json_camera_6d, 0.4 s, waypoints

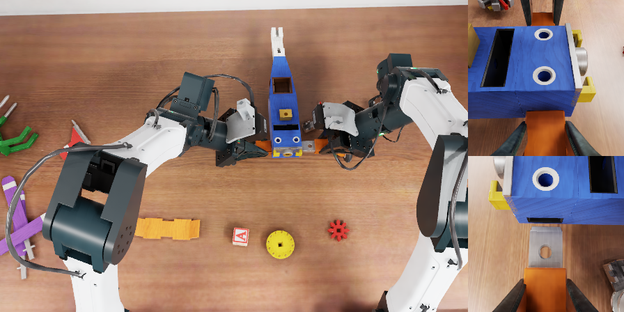R 185 -23 891, -63 33 70, -3 -91 41, 26. L 55 -19 889, 86 19 47, 2 91 -41, 26. Camera 904, -1 -36 -93
{"right": {"position": [0.185, -0.023, 0.891], "rotation": [-0.773, -0.237, -0.589, -0.031, -0.912, 0.408], "gripper": 0.026}, "left": {"position": [0.055, -0.019, 0.889], "rotation": [0.510, -0.365, -0.779, 0.022, 0.911, -0.412], "gripper": 0.026}}

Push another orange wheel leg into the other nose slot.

{"right": {"position": [0.181, -0.024, 0.889], "rotation": [-0.772, -0.233, -0.591, -0.037, -0.913, 0.407], "gripper": 0.000}, "left": {"position": [0.055, -0.019, 0.889], "rotation": [0.509, -0.366, -0.779, 0.021, 0.910, -0.414], "gripper": 0.000}}
